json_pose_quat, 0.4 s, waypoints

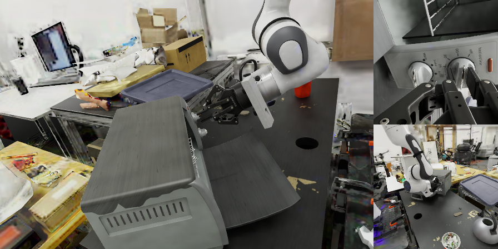R 564 13 142, 85 39 -35, 38 0 93, 22. Camera 233 550 468, 52 -71 -48, -85 -49 -20
{"arm": {"position": [0.564, 0.013, 0.142], "rotation": [0.271, 0.497, 0.653, 0.503], "gripper": 0.022}}

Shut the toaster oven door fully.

{"arm": {"position": [0.518, -0.006, 0.154], "rotation": [0.244, 0.524, 0.645, 0.500], "gripper": 0.021}}
